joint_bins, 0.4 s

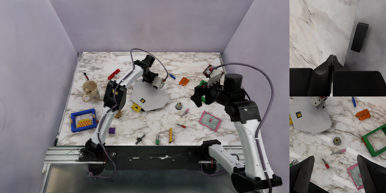R joints 8 51 71 -55 -17 -12, 232 -225 290, 72 40 -56, 49 -87 0, 82. L joints -30 146 132 -55 22 92, 486 -13 28, 9 -49 -86, -79 49 -37, 0. Camera -162 46 951, 50 -1 -87, -1 -100 1

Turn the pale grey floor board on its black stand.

128 128 128 128 128 128 255 147 105 87 138 134 148 0
